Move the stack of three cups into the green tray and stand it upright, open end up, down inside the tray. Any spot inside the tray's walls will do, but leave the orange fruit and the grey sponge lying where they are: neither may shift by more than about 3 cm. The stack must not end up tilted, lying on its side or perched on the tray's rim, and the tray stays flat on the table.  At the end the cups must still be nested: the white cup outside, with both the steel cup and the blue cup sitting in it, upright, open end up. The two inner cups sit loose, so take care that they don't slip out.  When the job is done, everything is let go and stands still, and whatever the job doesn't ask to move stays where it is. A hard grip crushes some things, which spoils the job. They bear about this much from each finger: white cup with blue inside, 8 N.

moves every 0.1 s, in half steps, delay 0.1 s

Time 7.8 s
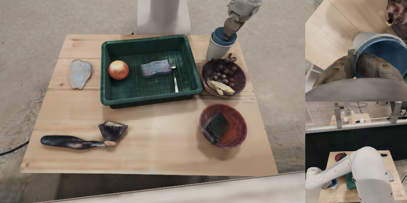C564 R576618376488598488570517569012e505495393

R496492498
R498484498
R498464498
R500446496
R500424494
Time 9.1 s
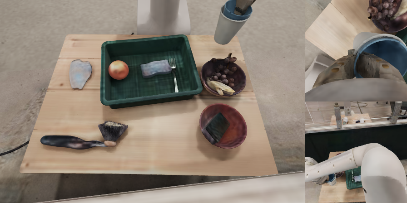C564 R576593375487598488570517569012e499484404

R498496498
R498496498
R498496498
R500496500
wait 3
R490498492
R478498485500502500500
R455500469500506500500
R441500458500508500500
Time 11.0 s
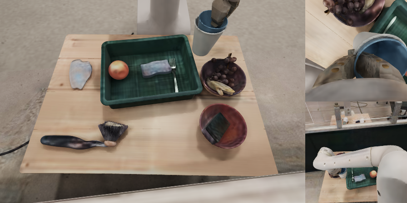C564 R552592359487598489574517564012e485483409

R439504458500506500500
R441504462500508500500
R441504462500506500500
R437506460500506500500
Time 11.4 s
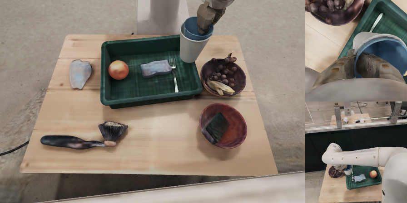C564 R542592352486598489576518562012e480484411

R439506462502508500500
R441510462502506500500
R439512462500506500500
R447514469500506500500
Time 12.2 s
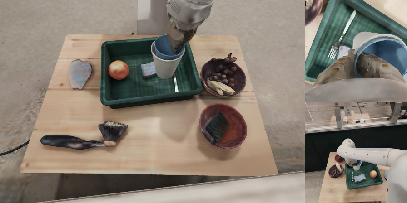C564 R522597338486598490580517557012e473488410

R486554492
R492546500
R496546500
R494548502
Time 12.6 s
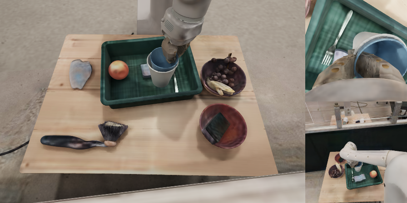C564 R520606336486599490581517556012e472493406

R496540502
R498532502
R498526502
R498524502
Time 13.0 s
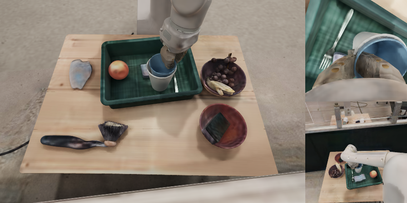C564 R519613336486599491581517556012e472496404

R498522502
R498522502
R500522502
R500520502
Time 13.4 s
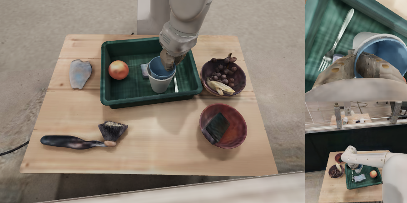C564 R519616336486599491581517556012e472497403

R500514502
R498508502
R498506500
R498506500
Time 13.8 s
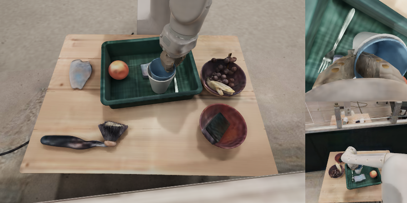C564 R519617336486599491581517556012e472498402

R500504500
hold
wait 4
R500502500500502500523
R500502500500502500522
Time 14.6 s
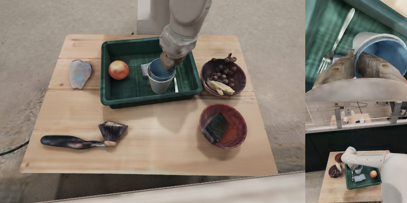C564 R519618336485598491581517556016e473498402

R500502502500500500514
hold
hold
hold
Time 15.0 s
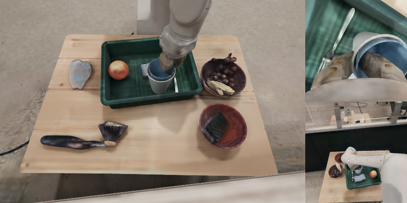C564 R519618336485598491581517556033e473498402

hold
R502482502500500500505
R504464504500500500505
R510432506
R512410506
R514400504
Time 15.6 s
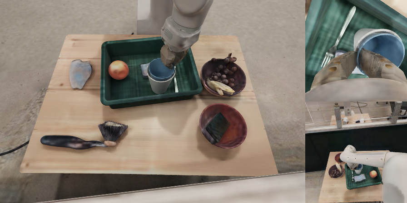C564 R520610338485598492581517556037e473495405

R514398504
R512418502
R510438500
R506468500
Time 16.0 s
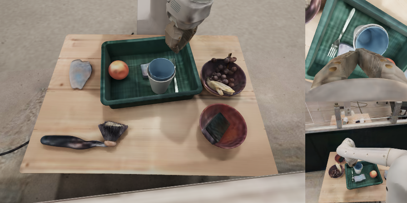C564 R522594339485598491581517556037e473488410

R506484498
R504494500
R504494500
R504496500
R504496500
R504496500
R504496500
hold
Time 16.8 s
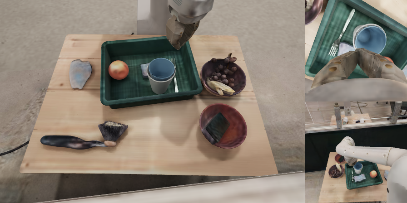C564 R523591339485598491581518556037e473486412

hold
hold
hold
hold
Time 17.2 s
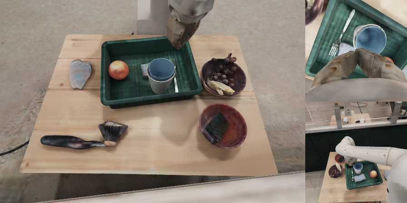C564 R523591339485598491581517556037e473486412

hold
hold
hold
hold
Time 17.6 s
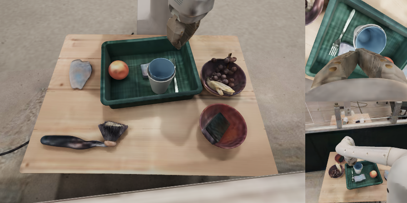C564 R523591339485598491581517556037e473486412

hold
hold
hold
hold
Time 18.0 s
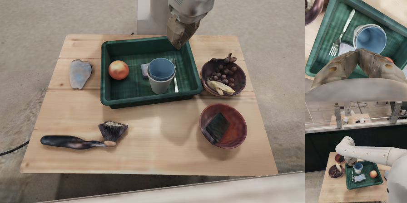C564 R523591339485598491581517556037e473486412

done
